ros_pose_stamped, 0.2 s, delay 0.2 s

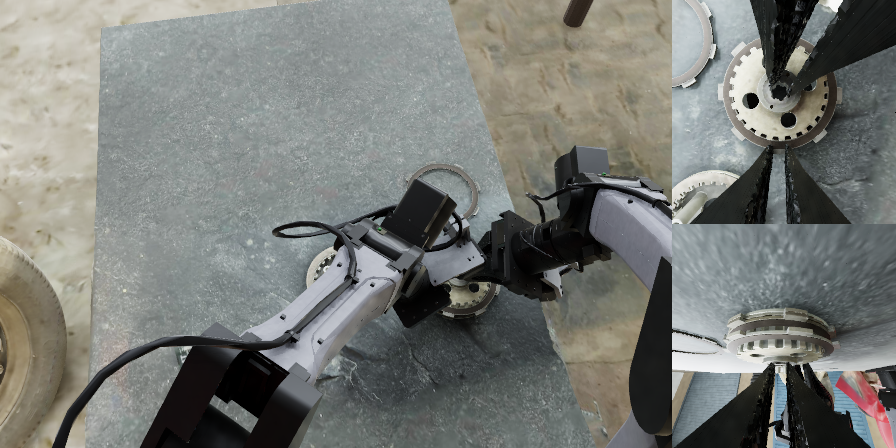R 337 -200 44, 16 61 -78, -96 27 1, 15. L 322 -132 32, 11 -37 -92, -95 -30 1, 15. Camera 58 34 808, 44 -8 -89, -17 -98 0
right_pose: {position: {x: 0.3367, y: -0.2003, z: 0.0443}, orientation: {x: -0.569, y: 0.751, z: 0.207, w: 0.263}}
right_gripper: {position: 0.0147}
left_pose: {position: {x: 0.3217, y: -0.1321, z: 0.0315}, orientation: {x: 0.792, y: -0.578, z: 0.156, w: 0.121}}
left_gripper: {position: 0.0147}

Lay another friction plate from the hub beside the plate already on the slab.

right_pose: {position: {x: 0.3356, y: -0.2034, z: 0.0508}, orientation: {x: -0.571, y: 0.752, z: 0.206, w: 0.258}}
right_gripper: {position: 0.0146}
left_pose: {position: {x: 0.3232, y: -0.1345, z: 0.0603}, orientation: {x: 0.788, y: -0.579, z: 0.166, w: 0.126}}
left_gripper: {position: 0.0000}
